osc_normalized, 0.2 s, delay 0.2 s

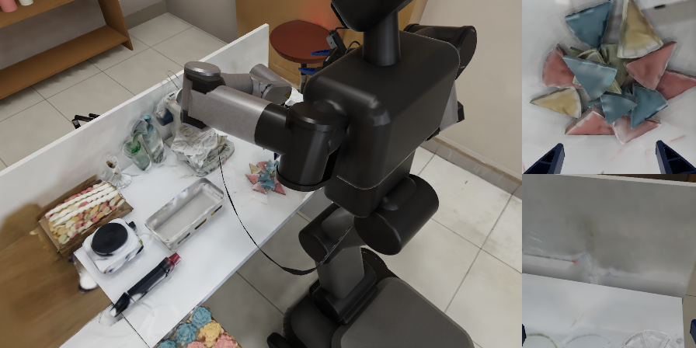R 431 -320 256, 92 26 -30, 28 -96 3, 102. L 286 28 138, 0 -2 -100, -99 13 0, 56. Camera -276 610 1011, 45 -44 -77, -70 -72 0

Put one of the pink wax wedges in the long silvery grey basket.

[0.000, 0.000, 0.000, 0.000, 0.000, 0.000, -1.00, 0.020, 0.037, -0.052, -0.028, -0.011, -0.222, -0.07]
